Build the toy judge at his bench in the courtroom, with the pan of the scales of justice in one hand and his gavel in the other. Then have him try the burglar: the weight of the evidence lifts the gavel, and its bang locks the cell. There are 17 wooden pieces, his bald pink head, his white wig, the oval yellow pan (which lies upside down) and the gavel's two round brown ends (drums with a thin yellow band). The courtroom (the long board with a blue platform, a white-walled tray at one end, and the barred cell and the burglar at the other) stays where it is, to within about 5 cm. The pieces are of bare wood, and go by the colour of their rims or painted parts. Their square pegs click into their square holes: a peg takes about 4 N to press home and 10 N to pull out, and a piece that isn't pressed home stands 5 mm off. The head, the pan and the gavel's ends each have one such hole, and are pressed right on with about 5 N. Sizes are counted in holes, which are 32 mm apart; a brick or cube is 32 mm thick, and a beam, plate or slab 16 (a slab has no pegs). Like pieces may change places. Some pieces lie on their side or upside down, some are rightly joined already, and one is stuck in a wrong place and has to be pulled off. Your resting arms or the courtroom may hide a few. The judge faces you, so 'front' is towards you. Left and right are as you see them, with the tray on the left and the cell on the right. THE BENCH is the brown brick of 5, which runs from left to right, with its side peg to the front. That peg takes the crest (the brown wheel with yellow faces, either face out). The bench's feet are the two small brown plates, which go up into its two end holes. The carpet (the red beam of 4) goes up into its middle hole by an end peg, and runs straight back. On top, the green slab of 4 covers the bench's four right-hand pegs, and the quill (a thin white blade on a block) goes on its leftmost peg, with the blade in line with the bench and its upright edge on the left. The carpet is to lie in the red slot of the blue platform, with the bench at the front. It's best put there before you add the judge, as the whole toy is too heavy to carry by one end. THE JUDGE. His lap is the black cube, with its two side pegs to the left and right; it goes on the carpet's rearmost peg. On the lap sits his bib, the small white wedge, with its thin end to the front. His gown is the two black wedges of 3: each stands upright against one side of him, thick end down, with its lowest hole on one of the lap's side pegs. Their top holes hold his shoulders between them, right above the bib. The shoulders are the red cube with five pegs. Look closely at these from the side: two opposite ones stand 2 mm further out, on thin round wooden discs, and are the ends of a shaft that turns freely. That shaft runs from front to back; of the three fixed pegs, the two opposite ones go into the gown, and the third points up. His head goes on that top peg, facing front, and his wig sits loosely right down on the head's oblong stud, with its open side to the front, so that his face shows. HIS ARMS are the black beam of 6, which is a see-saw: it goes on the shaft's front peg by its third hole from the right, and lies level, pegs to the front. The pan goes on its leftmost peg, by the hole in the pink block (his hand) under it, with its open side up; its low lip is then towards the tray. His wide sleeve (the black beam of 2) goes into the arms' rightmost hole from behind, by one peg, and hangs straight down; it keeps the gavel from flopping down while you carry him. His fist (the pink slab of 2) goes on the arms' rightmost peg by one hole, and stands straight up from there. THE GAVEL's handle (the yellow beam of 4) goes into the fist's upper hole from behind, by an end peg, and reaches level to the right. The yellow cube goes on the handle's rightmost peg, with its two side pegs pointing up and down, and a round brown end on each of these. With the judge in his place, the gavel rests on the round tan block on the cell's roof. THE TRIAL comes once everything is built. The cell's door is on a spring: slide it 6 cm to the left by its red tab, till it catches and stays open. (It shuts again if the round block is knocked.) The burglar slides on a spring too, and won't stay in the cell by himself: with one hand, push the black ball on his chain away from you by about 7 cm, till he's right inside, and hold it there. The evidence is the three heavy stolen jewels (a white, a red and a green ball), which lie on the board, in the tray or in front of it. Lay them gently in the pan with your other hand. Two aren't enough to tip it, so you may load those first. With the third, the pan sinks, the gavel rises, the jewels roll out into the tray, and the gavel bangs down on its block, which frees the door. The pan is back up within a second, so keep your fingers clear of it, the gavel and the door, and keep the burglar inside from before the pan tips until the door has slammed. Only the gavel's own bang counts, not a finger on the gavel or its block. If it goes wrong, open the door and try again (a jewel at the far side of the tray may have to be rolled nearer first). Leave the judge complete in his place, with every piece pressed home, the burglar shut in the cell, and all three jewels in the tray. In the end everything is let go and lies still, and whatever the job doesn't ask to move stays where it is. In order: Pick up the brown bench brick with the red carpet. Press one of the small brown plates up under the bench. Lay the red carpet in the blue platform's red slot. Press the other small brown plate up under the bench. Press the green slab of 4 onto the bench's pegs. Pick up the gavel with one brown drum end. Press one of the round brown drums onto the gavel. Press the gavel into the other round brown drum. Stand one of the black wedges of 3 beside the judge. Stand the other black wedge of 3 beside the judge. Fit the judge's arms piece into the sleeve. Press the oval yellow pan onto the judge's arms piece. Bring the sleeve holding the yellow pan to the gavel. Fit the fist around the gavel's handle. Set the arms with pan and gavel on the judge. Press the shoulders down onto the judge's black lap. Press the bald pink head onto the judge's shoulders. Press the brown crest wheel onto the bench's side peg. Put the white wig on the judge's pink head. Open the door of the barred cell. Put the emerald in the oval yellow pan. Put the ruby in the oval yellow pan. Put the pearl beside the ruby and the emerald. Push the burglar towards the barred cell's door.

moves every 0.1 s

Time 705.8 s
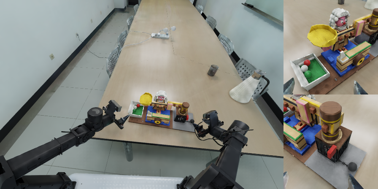C547 R587658345463551578591505540070 L481646356570528566568504427068

hold
hold
hold
hold
hold
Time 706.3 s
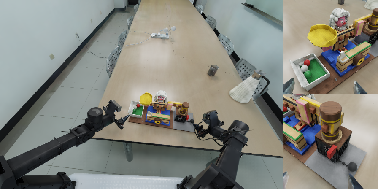C547 R587658345463551578591505540070 L481646356570528566568504427068

done
